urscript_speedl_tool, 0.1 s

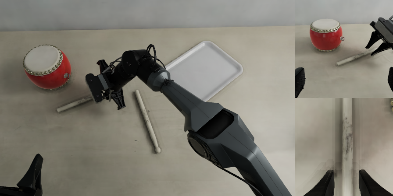R -152 594 341, -57 82 5, -41 -34 85, 32. L -281 443 92, 8 28 96, 100 -3 -7, 100. Camera 620, 0 88 47, 100 0 0

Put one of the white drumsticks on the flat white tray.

speedl(in_tool([-0.003, -0.004, 0.015, 0.00, 0.00, 0.00]), a=5) # right
rq_move(174) # right
speedl(in_tool([0.000, 0.000, 0.000, 0.00, 0.00, 0.00]), a=5) # left
rq_move(0) # left
